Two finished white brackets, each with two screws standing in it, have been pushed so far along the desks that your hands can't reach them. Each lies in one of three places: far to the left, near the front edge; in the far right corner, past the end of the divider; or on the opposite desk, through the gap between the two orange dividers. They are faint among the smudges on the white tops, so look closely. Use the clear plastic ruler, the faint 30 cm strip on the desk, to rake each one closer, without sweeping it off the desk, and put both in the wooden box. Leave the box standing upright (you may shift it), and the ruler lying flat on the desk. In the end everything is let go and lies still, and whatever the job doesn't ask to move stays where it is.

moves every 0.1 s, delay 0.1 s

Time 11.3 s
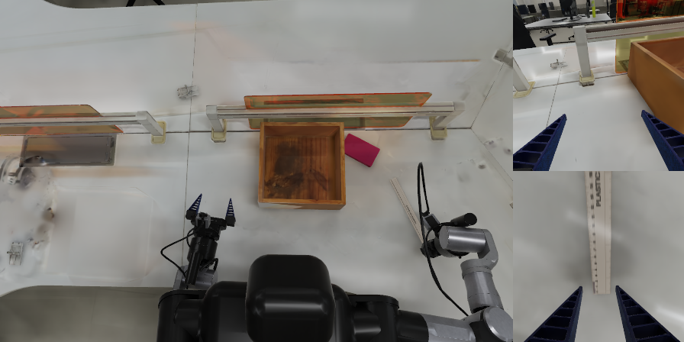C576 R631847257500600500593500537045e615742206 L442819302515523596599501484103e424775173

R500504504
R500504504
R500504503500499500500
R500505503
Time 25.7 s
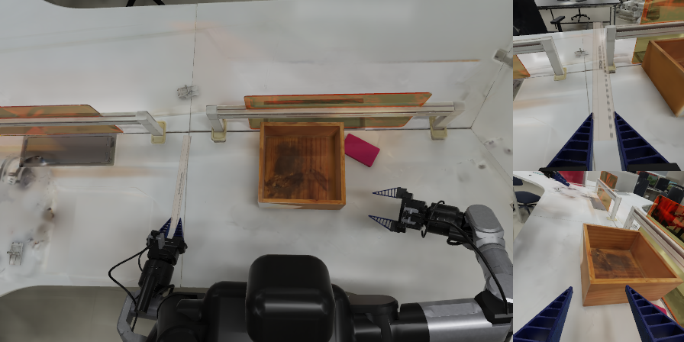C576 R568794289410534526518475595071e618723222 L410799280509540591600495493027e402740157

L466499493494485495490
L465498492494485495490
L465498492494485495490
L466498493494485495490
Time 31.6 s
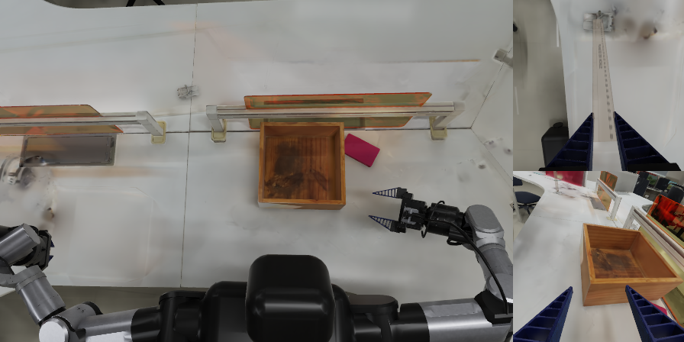C576 R568794289410534526518476595071e618723222 L314801253475597500498500600028e372732206

L534500501500501498490
L533499501
L534500501500501498490
L534500501e503495484
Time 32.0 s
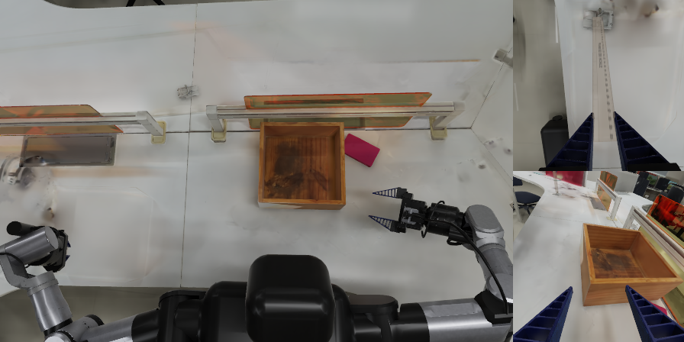C576 R568794289410534526518476595071e618723222 L328801253477597500499500600028e373734198

L534500501500501498490e502492485
L533500500
L533500500500500499490
L534500501500500498490
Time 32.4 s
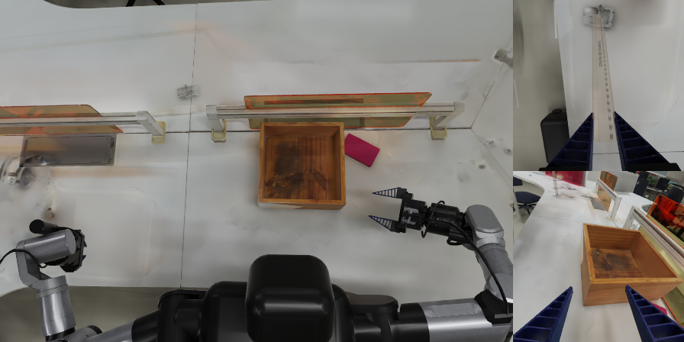C576 R568794289410534526518476595071e618723222 L340801253479598500499500600028e374733194

L534500501e501489491
L534500501500501498490e500484491
L533500499
L533500500500501499490
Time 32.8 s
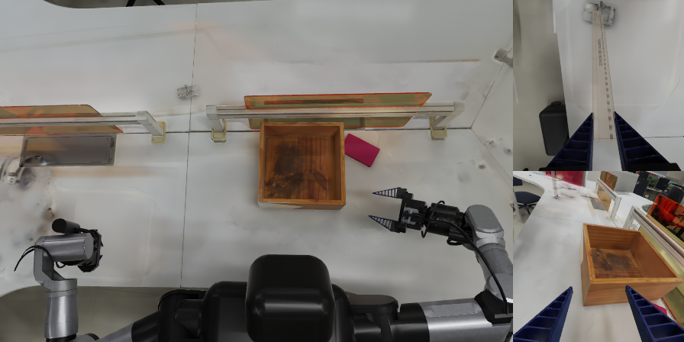C576 R568794289410534526518476595071e618723222 L353801254481598500498500600027e374731190

L534500501500501498490
L534498500500501496490e499487498
L534495501500501495490e498483499
L531491500500500494490
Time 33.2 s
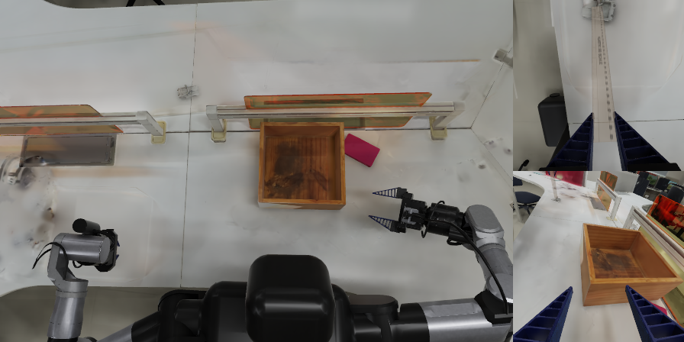C576 R568794289410534526518476595071e618723222 L369800254487599500499500600027e374729189

L528490500500500493490
L518493501501500495490
L499479501500501506490e498479501
L486463499499500516490e497467503
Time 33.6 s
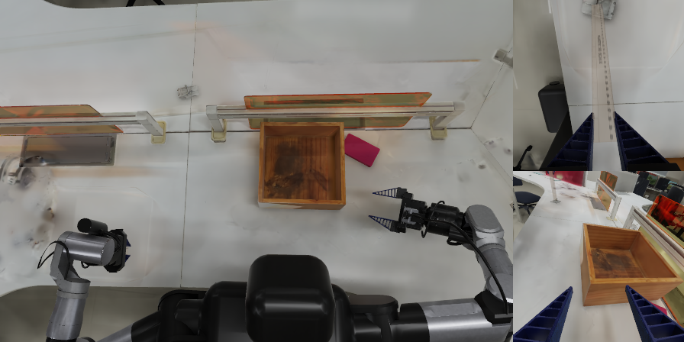C576 R568794289410534526518476595071e618723222 L375795253490600500498500600027e374725190

L489473500500501512490
L497492499500501504490
hold
hold
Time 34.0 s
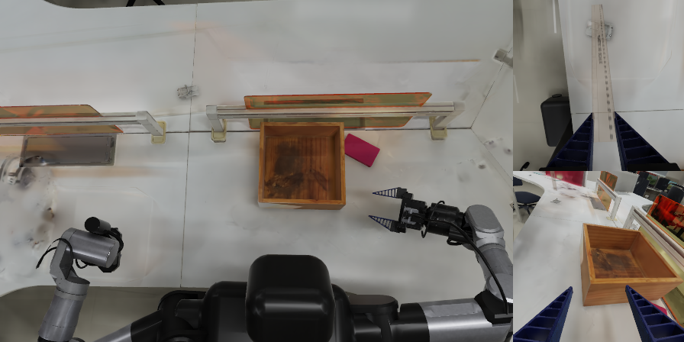C576 R568794289410534526518476595071e618723222 L373788254480598500499500600027e373719190

hold
L505501513505505498490
L511502527510511495490
L515503532512513494490
L516504531512513494490
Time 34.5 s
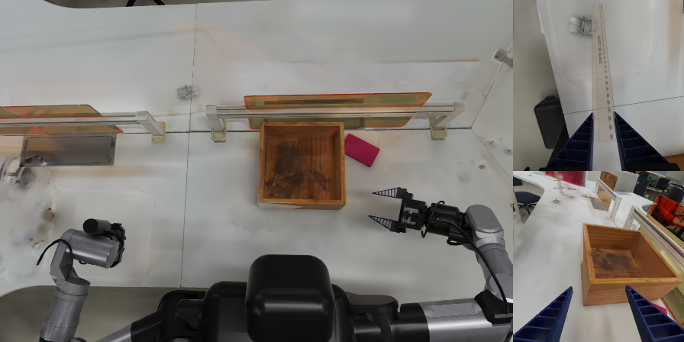C576 R568794289410534526518476595071e618723222 L377789262486598513512489599027e374722190

L517505530512513494490
L517506529512513494490
L518507528511514494490e501508499
L520508527510515494490e500507502
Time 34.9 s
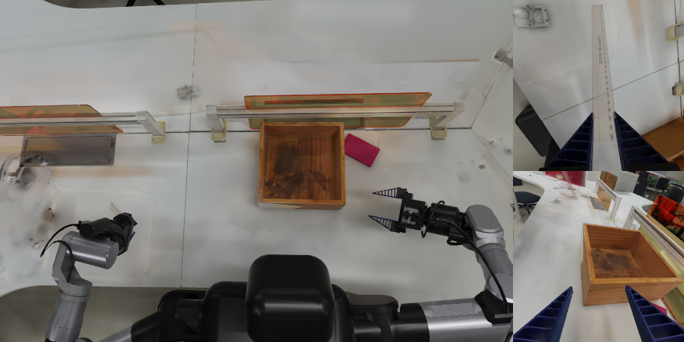C576 R568794289410534526518476595071e618723222 L385791274499595531530470591027e374726189

L520509526510515495490
L520509526510514496490
L520509526509514497490
L521509527509515498490
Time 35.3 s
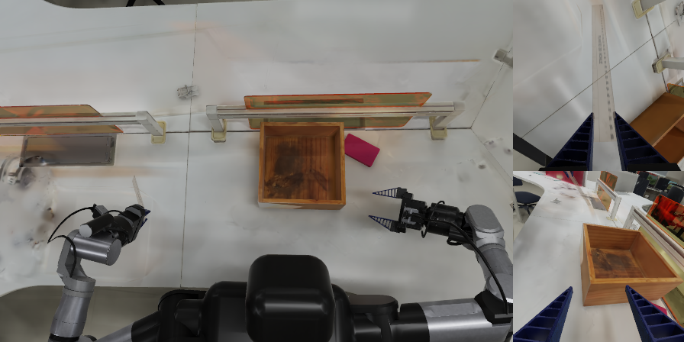C576 R568794289410534526518476595071e618723222 L393794285513589543547456577027e374730192

L520509527508515499490
L519510527507515500490
L518509528506514502490
L518509529505514503490
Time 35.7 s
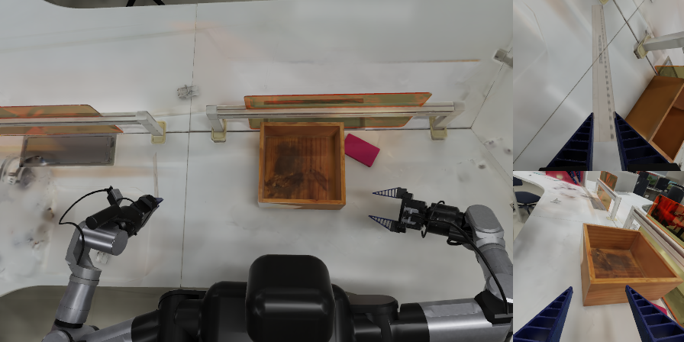C576 R568794289410534526518476595071e618723222 L402798296523585548563449559027e372732200

L516507530504514505490
L513507530503513506490
L512505532502513508490
L511504533501512509490
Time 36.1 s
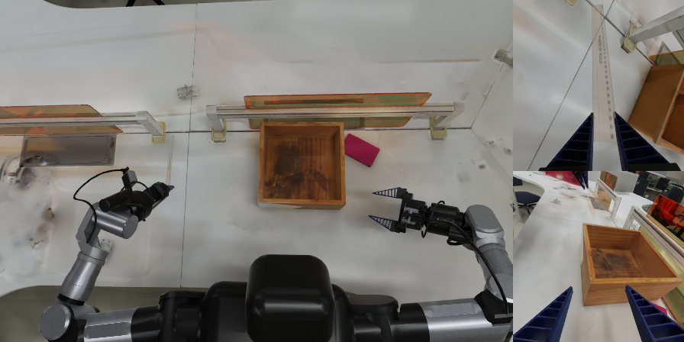C576 R568794289410534526518476595071e618723222 L408801308525584547577453543027e372732214

L510502534500512511490
L508502534499512511490
L508499535499511511490
L506498536498510512490
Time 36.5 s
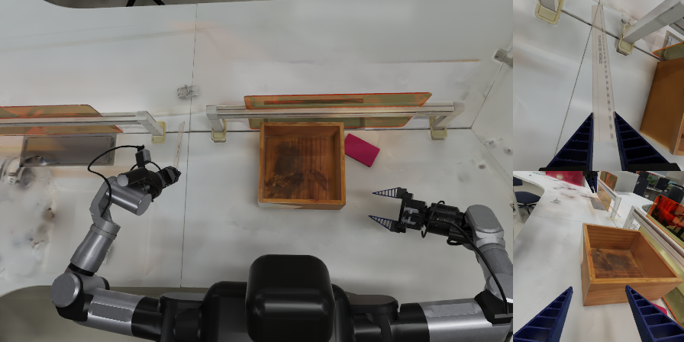C576 R568794289410534526518476595071e618723222 L411802319520588544589465530027e375735230

L506496536497510513490
L504496532497508512490
L503496522498505508490
L502498514499503505490
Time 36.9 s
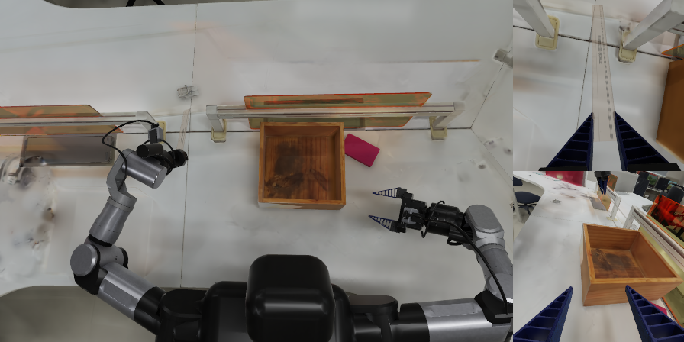C576 R568794289410534526518476595071e618723222 L414801332509592539597482519027e383738247

L500499512499503505490
L501498512498503505490
L501498513498503505490
L501498512498503505490
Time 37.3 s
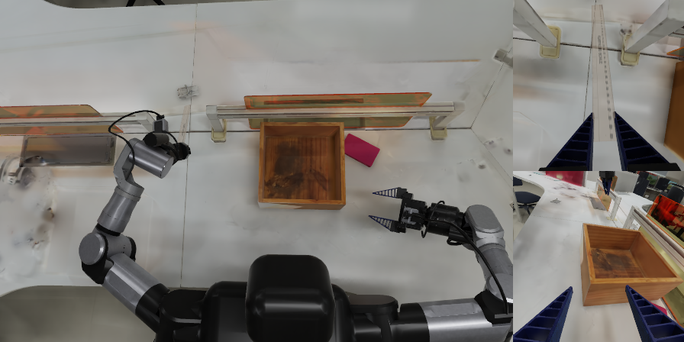C576 R568794289410534526518476595071e618723222 L414800338503593536599491514027e388738254

L500498509498502504490
L500498508499502503490
L500499507499502503490
L500499507499501503490
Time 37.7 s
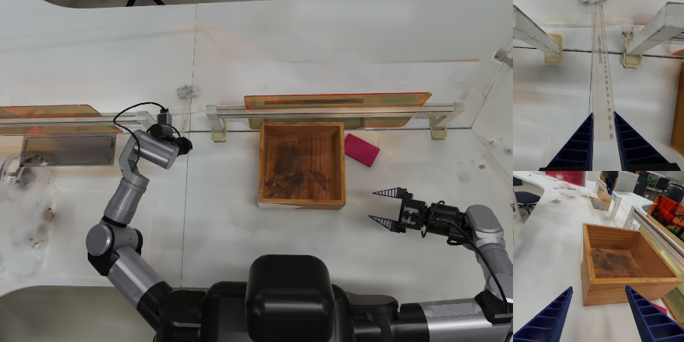C576 R568794289410534526518476595071e618723222 L414800341499594534599497511027e392737259

L500498508499501503490
L500499506
L501499503
L500500500
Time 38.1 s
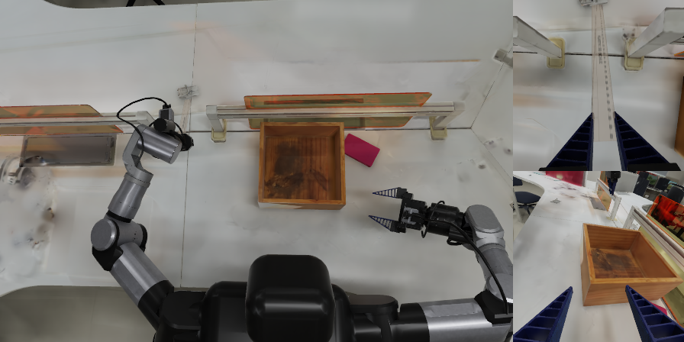C576 R568794289410534526518476595071e618723222 L414799343497594534599499510027e394737262

hold
hold
L497504511
L493507521501500501490
L491508526
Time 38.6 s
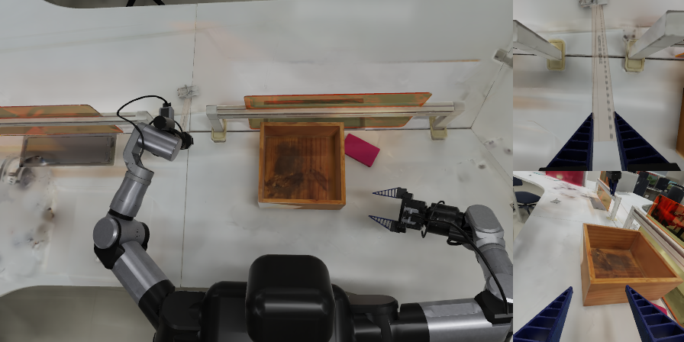C576 R568794289410534526518476595071e618723222 L413801347497594534600500509027e398737264

L491508526
L492512524
L494516521501498500490
L496523512
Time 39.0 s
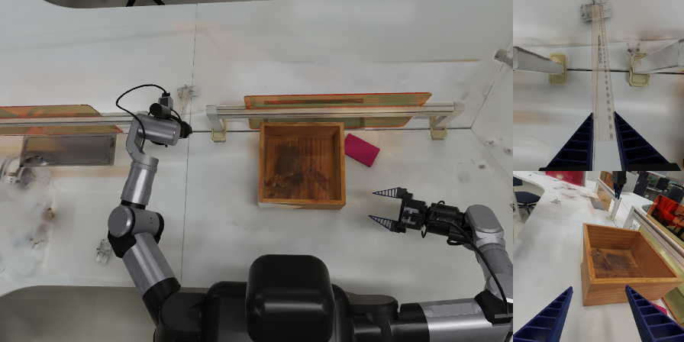C576 R568794289410534526518476595071e618723222 L411806357496593535600500510027e406737270

L498526504
L500513486496500499490
L503499471493500499490
L505490467493500499490
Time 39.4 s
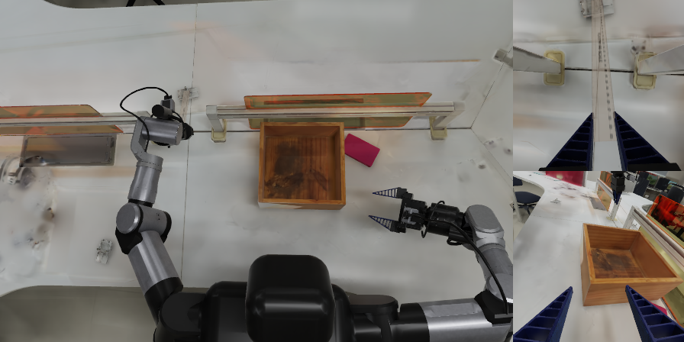C576 R568794289410534526518476595071e618723222 L410811353496595531599500511028e407739270

L507490467493501499490
L506489467493501499490
L505489467493501499490
L505489468493501499490
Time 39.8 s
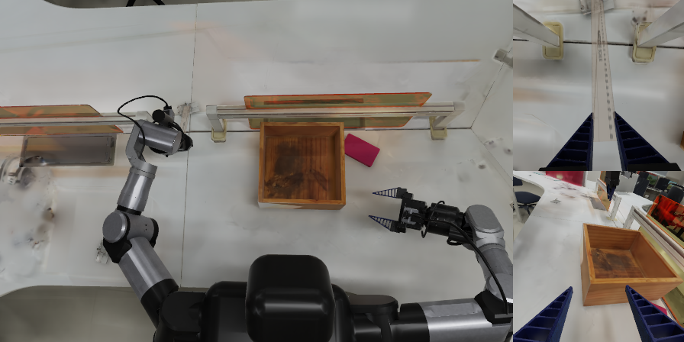C576 R568794289410534526518476595071e618723222 L412806339497598521599500511027e399739265

L505489468493500498490
L506489468492500498490
L505489467492500499490
L505492467494500499490e483489487
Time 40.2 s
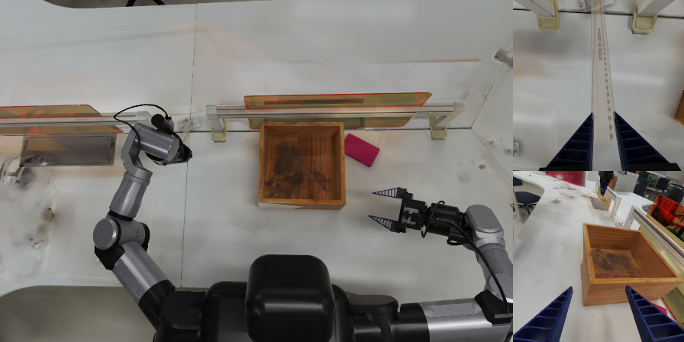C576 R568794289410534526518476595071e618723222 L414802325499600509599500511027e393737260

L505496466496501499490e480487483
L503501465
L505502464
L506502465
